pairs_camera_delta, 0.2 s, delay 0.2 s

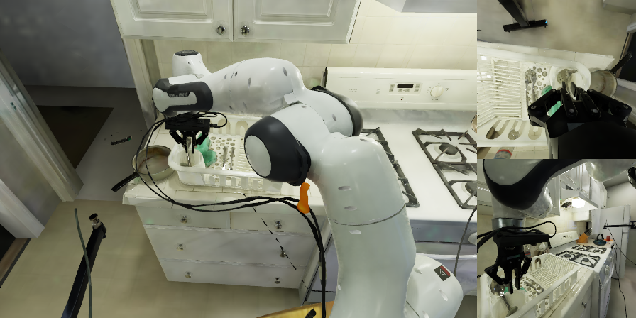R -173 -34 992, -8 76 64, -100 -4 -8, 19. Camera 837, 0 -71 -71

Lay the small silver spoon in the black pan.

position x=-19 y=+3 z=+6 rotation rx=-1.2 ry=+0.6 rz=-1.7 grip=-1
